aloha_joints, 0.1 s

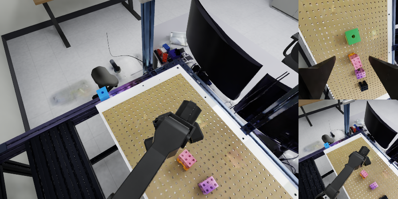R joints 22 95 85 -66 0 -53, 328 131 164, 23 9 -97, 94 -26 20, 85. Camera 163 33 754, 27 43 -86, 84 -54 0
[0.379, 1.662, 1.482, -1.146, -0.006, -0.934, 0.99]

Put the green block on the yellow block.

[0.347, 1.480, 1.330, -1.092, -0.001, -0.852, 1.00]
